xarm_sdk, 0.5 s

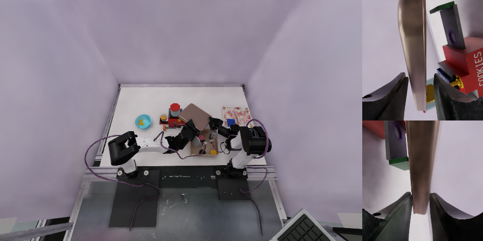R 329 -189 115, 58 81 -8, 31 -13 94, 21. L 275 -53 167, 78 -52 -34, -20 31 -93, 36. Camera -164 14 945, 51 -1 -86, 0 -100 1
right.set_servo_cartesian([329.2, -189.4, 115.4, 94.8, -18.9, 142.7])
right.set_gripper_position(202)
left.set_servo_cartesian([275.4, -53.0, 167.1, -110.2, 7.7, -126.5])
left.set_gripper_position(351)

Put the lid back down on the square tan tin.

right.set_servo_cartesian([329.2, -189.4, 115.4, 94.7, -18.8, 142.7])
right.set_gripper_position(152)
left.set_servo_cartesian([277.1, -51.7, 167.1, -110.2, 7.7, -126.2])
left.set_gripper_position(227)
